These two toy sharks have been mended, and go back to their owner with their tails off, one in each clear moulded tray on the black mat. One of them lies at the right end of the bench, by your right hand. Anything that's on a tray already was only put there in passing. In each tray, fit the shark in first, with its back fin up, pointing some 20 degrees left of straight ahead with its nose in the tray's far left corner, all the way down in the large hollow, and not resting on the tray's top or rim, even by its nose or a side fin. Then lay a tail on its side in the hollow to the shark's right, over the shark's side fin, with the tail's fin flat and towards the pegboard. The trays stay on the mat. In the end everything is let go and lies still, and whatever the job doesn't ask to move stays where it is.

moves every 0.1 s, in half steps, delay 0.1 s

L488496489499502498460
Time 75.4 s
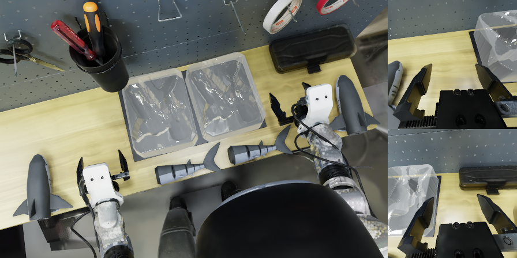C577 R563692320471542586595504530083e570641249 L450695281473543586596516523083e478643216

L477492478497502495460
L450482454496504491460
L430474441495506486477
L409466426486506482490
L401462419479504478500
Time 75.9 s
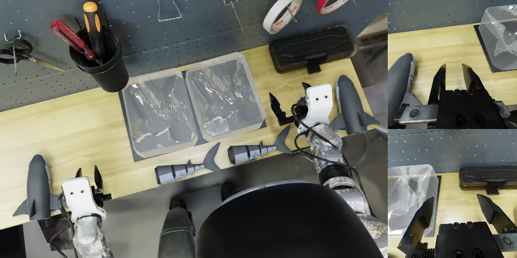C577 R563692320471542586595504530083e570641249 L444694273478548585598512518031e475642210

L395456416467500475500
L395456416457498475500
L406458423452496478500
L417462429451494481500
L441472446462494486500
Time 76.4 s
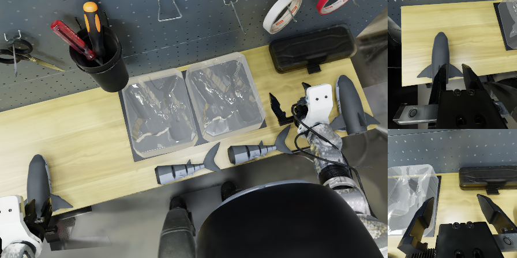C577 R563692320471542586595504530083e570641249 L422686254489573568599502513029e460630202

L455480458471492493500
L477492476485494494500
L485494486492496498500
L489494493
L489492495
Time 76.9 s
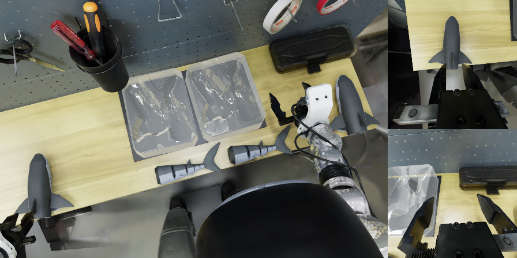C577 R563692320471542586595504531083e570641249 L415683247494585552599497516029e454624204

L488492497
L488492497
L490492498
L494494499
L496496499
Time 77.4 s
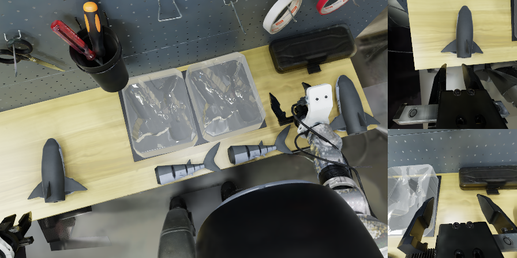C577 R563692320471542586595504531083e570641249 L414683247493585551599498516029e454623204

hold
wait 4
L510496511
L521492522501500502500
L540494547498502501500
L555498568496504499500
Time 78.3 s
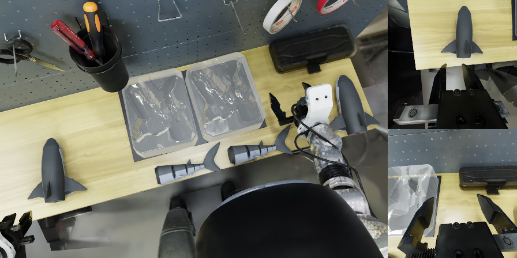C577 R563692320471542586595504531083e570641249 L415682248492586550599500516029e454624204

L545526559494504499500
L531554541494502499500
L512564519
L502560507
L501550502
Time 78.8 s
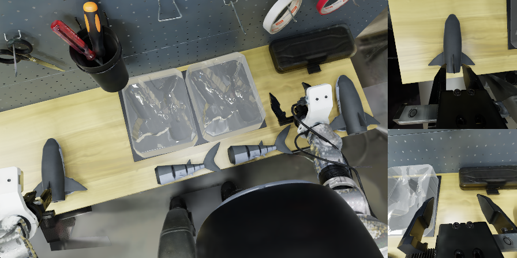C577 R563692320471542586595504531083e570641249 L422688259493587549599500514029e456628210

L503544503
L504528501
L506516500
L508506500
L509504504
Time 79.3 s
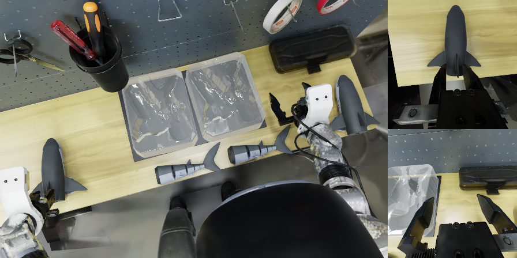C577 R563692320471542586595504531083e570641249 L421694259491588548599501515029e457629215

L509504504500502500471
L507504506500502500471
L505502505500502500484
L504502501
hold
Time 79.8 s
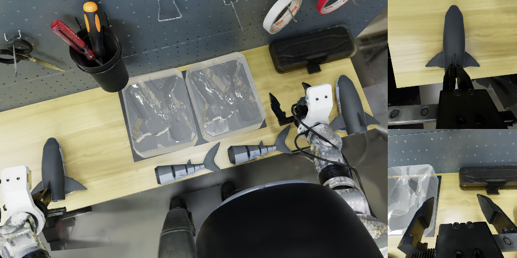C577 R563692320471542586595504531083e570641249 L422694260492588548599501514005e457630215

hold
hold
hold
L504484501502500499496
L506466501507498498496
L526452519527490492496
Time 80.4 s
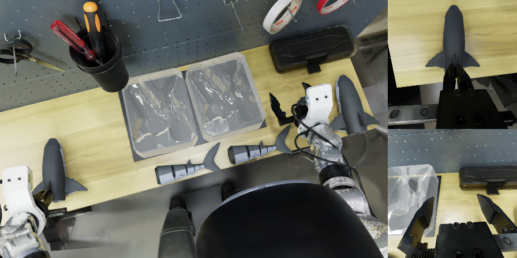C577 R563692320471542586595504531083e570641249 L423694259493588547599501513005e458630213

L542440548549480488496
L571430578558470482496
L586424592555462479496
L599424599538462479496
L601428598524466479496
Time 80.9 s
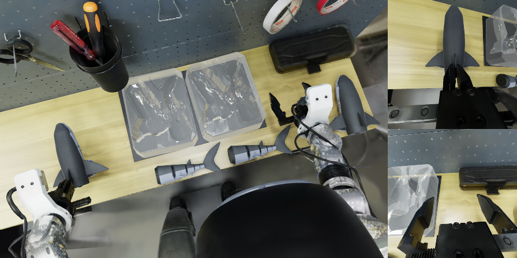C577 R563692320471542586595504531083e570641249 L438686268492574567594482530005e466635204

L606440593505474487496
L613452591494480492496
L621466586484488500496
L626478581477494502496
L618490571476498506496
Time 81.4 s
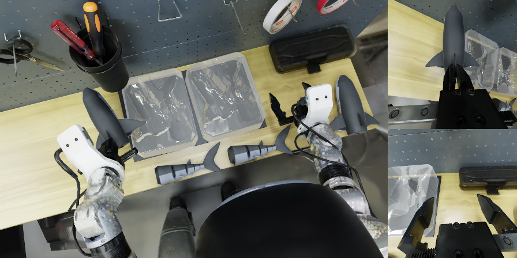C577 R563692320471542586595504531083e570641249 L463676288486575564584475548005e482644217

L608500562475500508496
L580508543479502509496
L562504534486502507496
L531498522495502505496
L518492517
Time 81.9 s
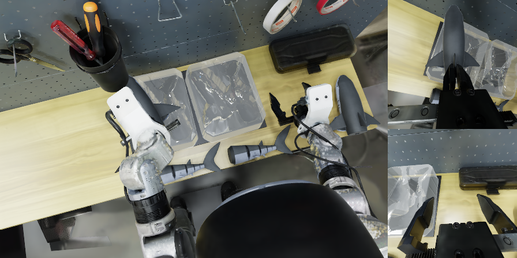C577 R563692320471542586595504531083e570641249 L481678298482584551584486553005e494642233

L511486515506504501496
L508484517506502501496
L510484517506502501496
L508484517506502501496
L507488512506502501496
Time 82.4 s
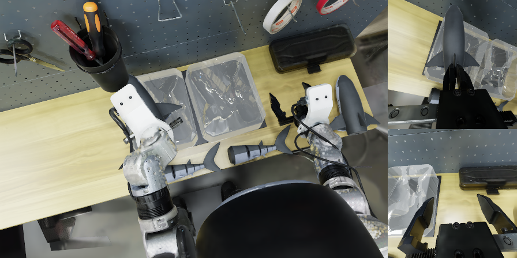C577 R563692320471542586595504531083e570641249 L482678299481585550584487553005e495642234

L506492508
L505494505
L503496503
L501496502
hold
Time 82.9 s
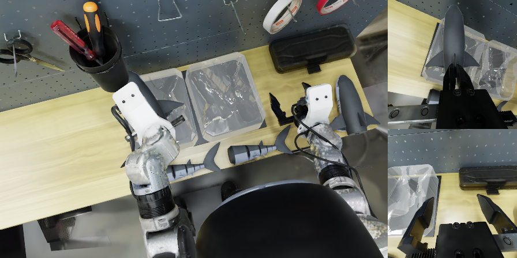C577 R563692320471542586595504531083e570641249 L483677300481584551584487552005e495641234

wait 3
L500516500497500497496
L498534500495498495496
L499550498493498494496
L495556495491498496496
L497552497492498498496
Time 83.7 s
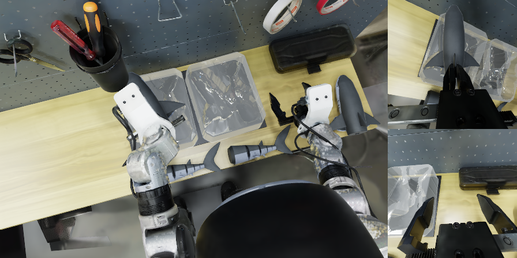C577 R563692320471542586595504531083e570641249 L483680300483585551584485552005e494641234

L499548498
L496544499
L494540499497500503496
L495526497
L497514497
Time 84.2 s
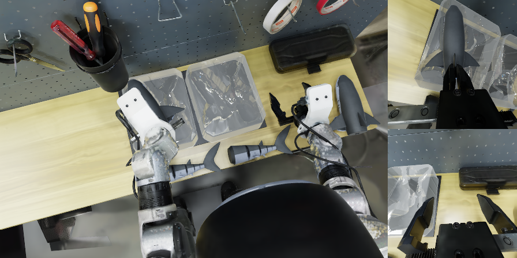C577 R563692320471542586595504531083e570641249 L483690300483586548583486553005e493641235

L499506498498500500522
L497506495498500500522
L497506495498500500516
L498508493
L498508491
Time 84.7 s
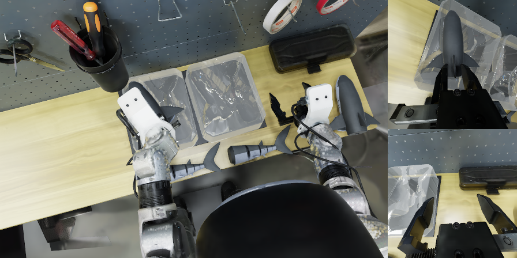C577 R563692320471542586595504531083e570641249 L482690301483586549584487553025e493641236

L500506494
L499504496
L499502498
hold
L500484492
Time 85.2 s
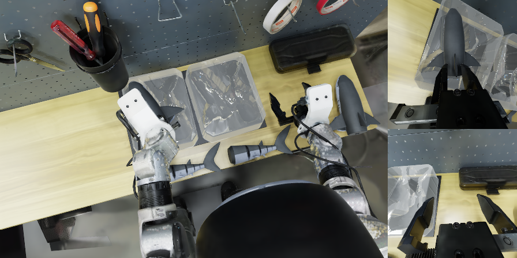C577 R563692320471542586595504531083e570641249 L482691300483586548584487553025e493641235

L501464488500504500500
L499448489
L504444493503506497500
L506462491503512497500
L507478489504520499500
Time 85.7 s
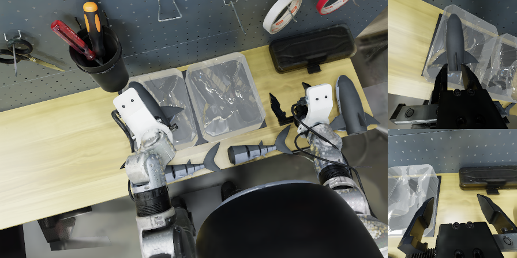C577 R563692320471542586595504531083e570641249 L481684298483586548585488551025e492642233

L512490485506538501531
L517492482509552504531
L522496477509564504519
L529500474507572504500
L530504470505576503500
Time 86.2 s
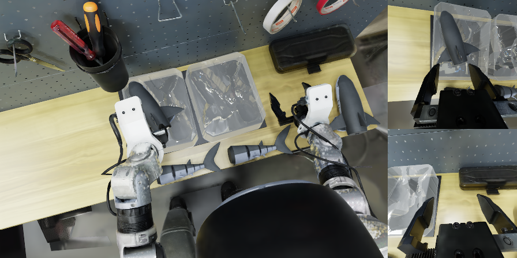C577 R563692320471542586595504531083e570641249 L481683293495584553597492521056e482643227

L531506469505576503500
L529508466503574503500
L525510465503572503500
L520510462501572504500
L516510463500572506500
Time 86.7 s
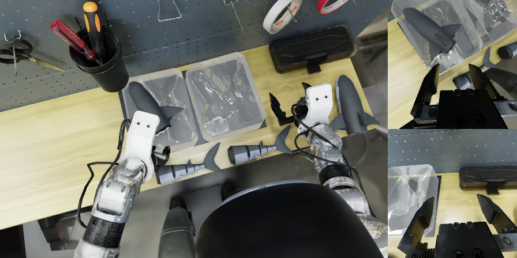C577 R563692320471542586595504531083e570641249 L486686284522584549593496465056e465637222

L512510462500572508500
L509512463500572508500
L507512463500572508500
L503514462500572508500
L501514465498566508500
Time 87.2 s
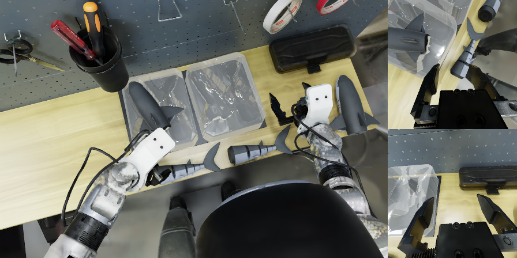C577 R563692320471542586595504531083e570641249 L489688276539587532565499424056e457629223

L497514470498560508500
L495510480500544508500
L493508486500530506500
L492502498501514504500
L490498506
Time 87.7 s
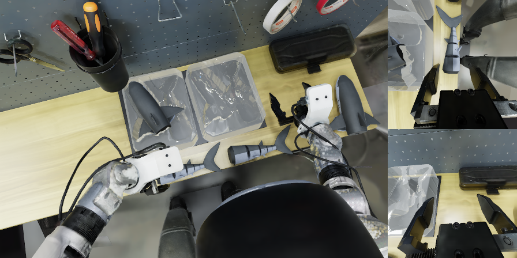C577 R563692320471542586595504531083e570641249 L490691269544589512528499404056e456627227

L491494510
L491494512
L491494512
L491494512
L493494513
L494496509
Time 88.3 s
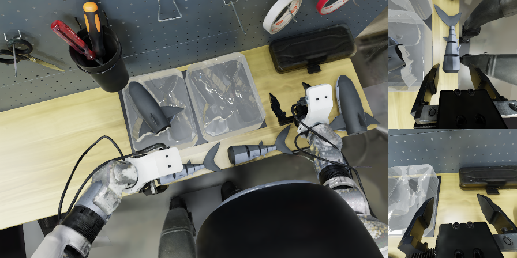C577 R563692320471542586595504531083e570641249 L490691269544589510525499403056e456627227

L497498505
hold
hold
hold
L506518500500502500500
L514536501500504500500
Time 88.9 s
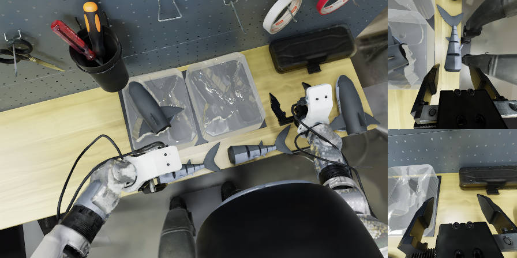C577 R563692320471542586595504531083e570641249 L489691270543589512526500403056e456627227

L518550501500506500500
L515556498500506500500
L511552497
L509546496
L503528495
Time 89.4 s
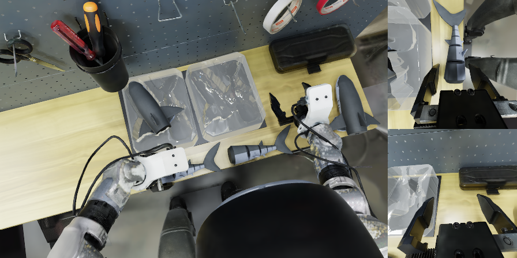C577 R563692320471542586595504531083e570641249 L493701271544589511523501403056e462632230

L501514494
L501506494
L503504495
L505502495498502500460
L505502495498502500460
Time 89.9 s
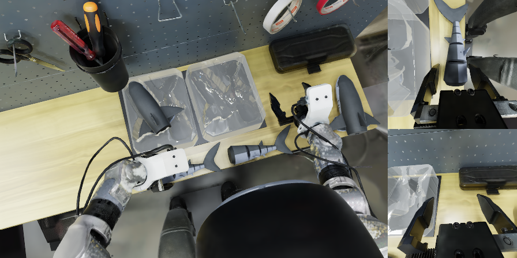C577 R563692320471542586595504531083e570641249 L492703271544589511523501403056e463633231

L505502497498502500460
L502500499498502500460
L500500498500500500460
L501502496500500500460
hold
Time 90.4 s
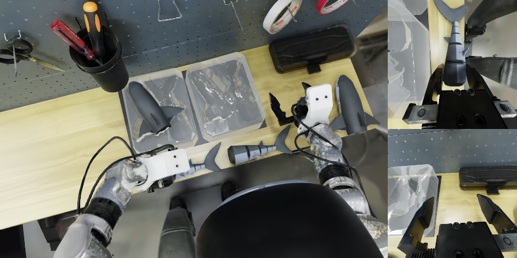C577 R563692320471542586595504531083e570641249 L493703270544589511522501403041e463633232

hold
hold
L501484496500500492490
L501468496502500482490
L503432497506498467490
L508402500509498455490
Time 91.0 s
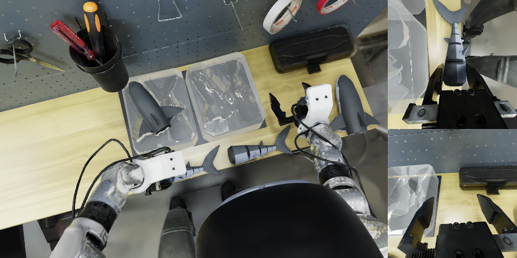C577 R563692320471542586595504531083e570641249 L492702269546588510522500402041e462632230

L514376501509492447490
L524364504510488443490
L531386522511468449490
L533412541513452456490
L528446561512436470490
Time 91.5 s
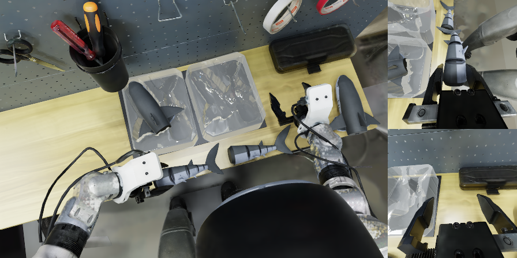C577 R563692320471542586595504531083e570641249 L494681266571568518529495404041e454626220

L515466572511430482490
L509482579507428489490
L503490577506428493490
L499496576503426495490
L496500573502426499490
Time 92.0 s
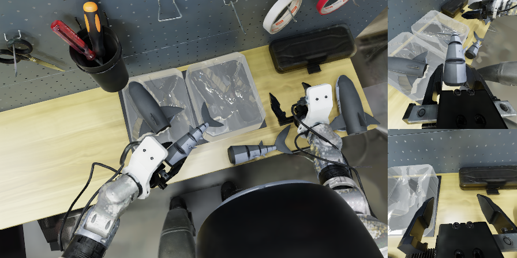C577 R563692320471542586595504531083e570641249 L499675282558556560574493434041e459631215

L494502573500428500490
L491504568498428501490
L491500568495428503490
L490502564493428504490
L488504555491436504490
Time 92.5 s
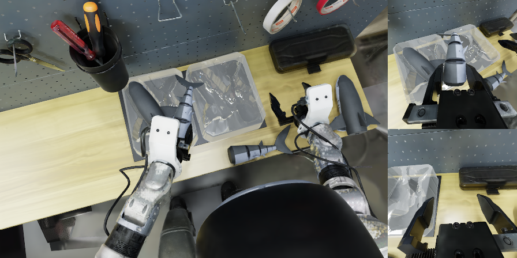C577 R563692320471542586595504531083e570641249 L499676297518556581598493482041e472640219

L487506544490442506490
L488504532493458504490
L492502523495470505490
L493498513499484506490
L500494508501494502490
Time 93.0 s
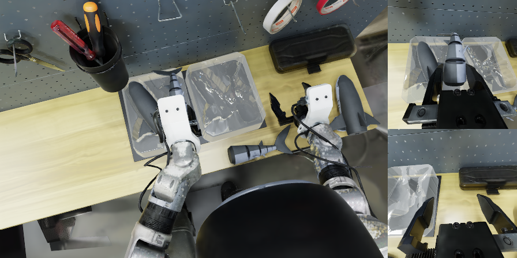C577 R563692320471542586595504531083e570641249 L497677305488561578598496518041e485643227

L500492506
L505490505
L505490505
L507490506
L507490506
L507492506
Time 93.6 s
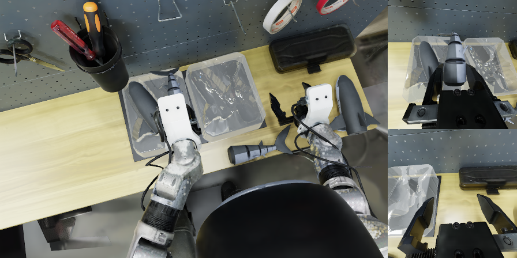C577 R563692320471542586595504531083e570641249 L497678305486561578598497520041e486643228

L505494503
L504498501
hold
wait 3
L498516500492500498490
L496530499486502497490
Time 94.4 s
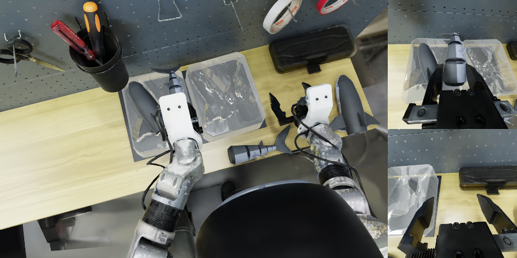C577 R563692320471542586595504531083e570641249 L497677306486560579598496520041e486643229

L494550492475500494490
L494562484469496492490
L494564474465492491490
L498560468463492491490
L498552467467492492490
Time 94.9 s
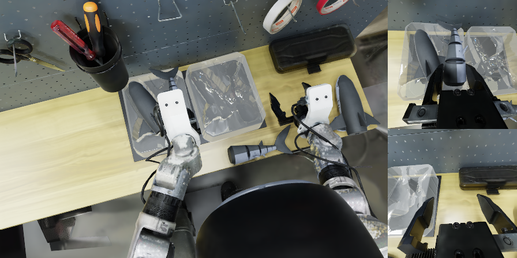C577 R563692320471542586595504531083e570641249 L497686304488573567598497522041e487642232

L500544467471492491490
L501536473477494492490
L501526480481496493490
L501518488486498497490
L502510492493498496490
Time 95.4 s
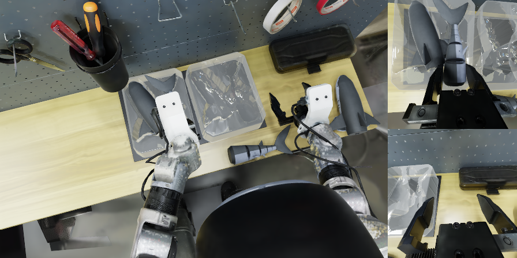C577 R563692320471542586595504531083e570641249 L497693299488583554596496526041e488642234

L501508494494498499514
L500506494497498497512
L500506494496500499510
L501504496
L501504496
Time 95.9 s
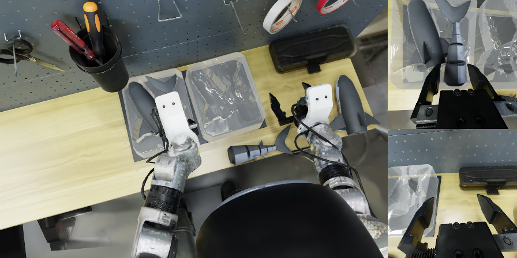C577 R563692320471542586595504531083e570641249 L497693299488584552596497527051e489642234

hold
hold
hold
hold
R516498494496500499460 L499478498
R530498487494500499460 L497458495
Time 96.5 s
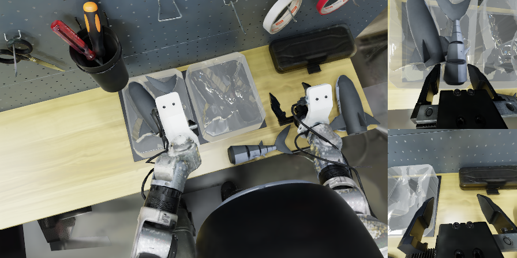C577 R563692320471542586595504531083e570641249 L497694298489585551596497527051e489642234

R560492476486502497460 L497442495
R580488469483502496479 L496442493
R603478458475504494491 L480460489504500499500
R613474452471506493500 L463476482508498502500
R618468447467510492500 L431482470511498505524
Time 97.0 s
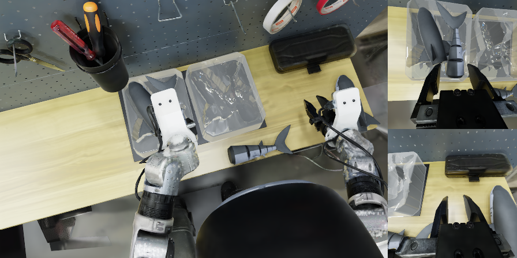C577 R580691311474555579596503529028e580639240 L494684296488585552596497527051e486642231

R619466445465512491500 L408478464515498506524
R606466446467512492500 L387476457519498507514
R598468448471512493500 L378476453519498507500
R572474460479512495500 L381476456519498507500
R556478473484510496500 L388476461519496507500
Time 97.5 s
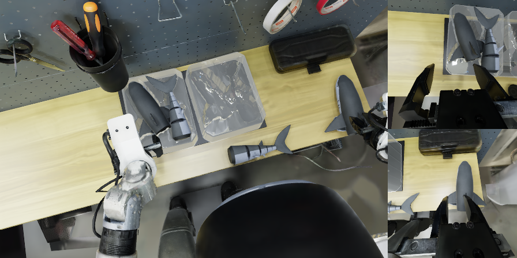C577 R602686299484575564597501523028e592631234 L471682285482579558596501528075e473641217

R533486486492508498500 L414480474515496506500
R522490493 L433484481511496505500
R516494496 L459488492507496504500
R513494497 L473494493503496505500
R513494497 L483496496
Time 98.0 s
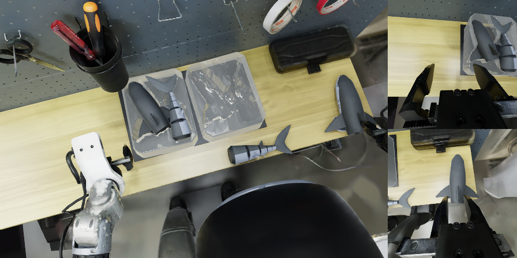C577 R606684297486579560598502521028e595629233 L459680281481575564596500528075e466637208

R511496499 L484498496
R506496501 L484498496
R504498501 L485498494
L487500495
L491500496
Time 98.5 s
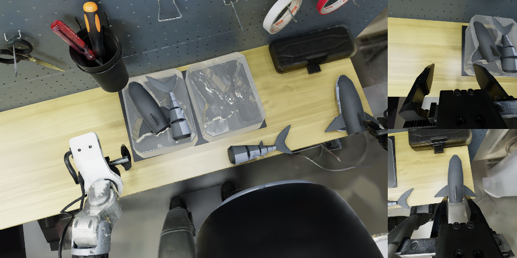C577 R608683297487579561598501519028e595629233 L457680280480574564596501529075e466637208

L496498499
hold
hold
hold
R501516504500502500500
R502534509500506500500
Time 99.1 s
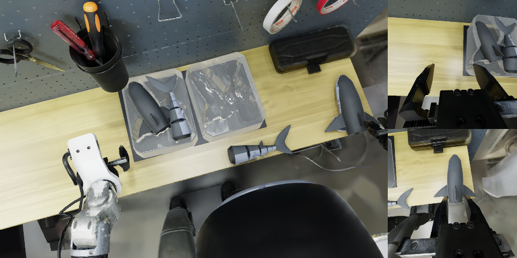C577 R608683297488579561598501518028e595629234 L457680280479574564596502530075e466637207

R499550510499506498500
R499556506497506497500
R499552506495502495500
R499546506
R498532500
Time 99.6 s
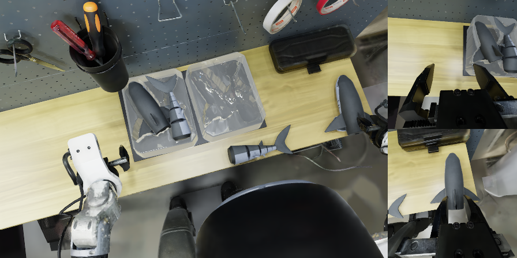C577 R608692301491578562599501513028e591632240 L457679280479574564596502529075e466637207

R496520493
R493510494
R492506498
R492506498498498500472
R492504500500496500472
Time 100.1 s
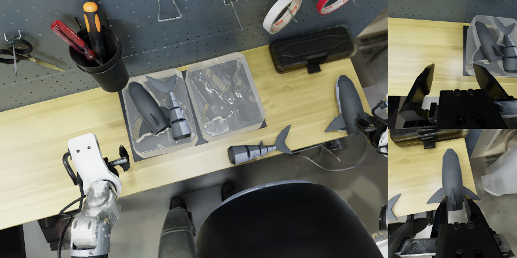C577 R609694300492579561599500513021e590632243 L457679280479574564596502529075e466637207

R494502500500498500486
R496502499
hold
hold
hold
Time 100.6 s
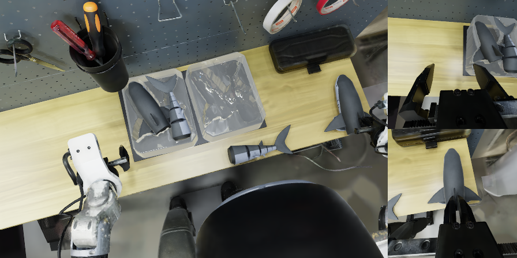C577 R608694301492579561599500514005e590632242 L457679280479574564596502529075e466637207

hold
R499484498
R497468497
R465446501504492501496
R437426513510486502496
R397418525516478504496
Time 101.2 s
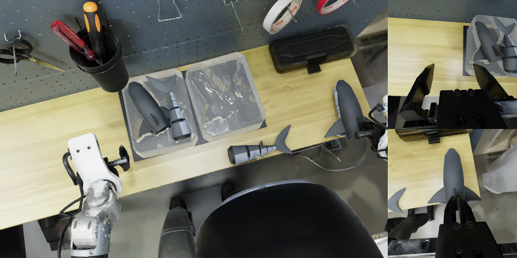C577 R605691297490581558599500517005e591632237 L457679280479574564596502529075e466637207

R375422530515476506496
R364434532513474505496
R362446531510474502496
R358460530506476500496
R356468530507476498496
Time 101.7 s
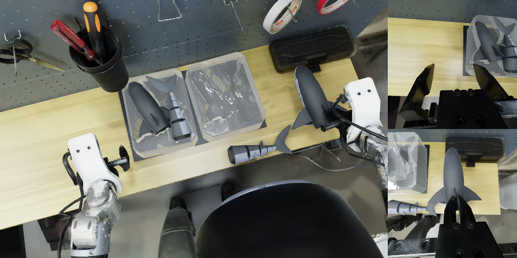C577 R578679302478576560594501534005e590634234 L457679280479574564596502529075e466637207

R357478526505476495496
R360486522503478495496
R360494522504478493496
R361500521504478491496
R374504518503480488496
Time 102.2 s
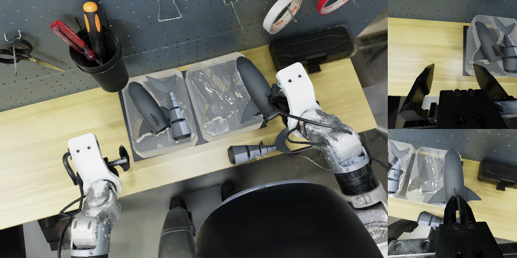C577 R546675308469576557587498550005e578639245 L457679280479574564596502529075e466637207

R387506515503484488496
R418502512505488489496
R437498511504490493496
R468494513505494495496
R481490512
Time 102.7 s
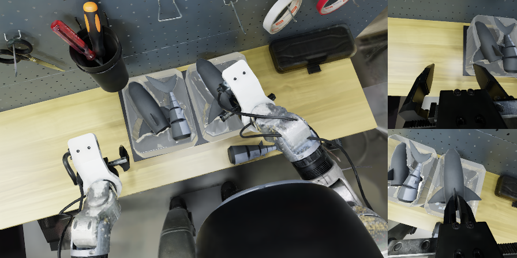C577 R527678309469578554581492558005e566641253 L457679280479574564596502529075e466637207

R489488510506500501496
R489484512507500504496
R489484512507498504496
R491484512507498504496
R491486510506498501496
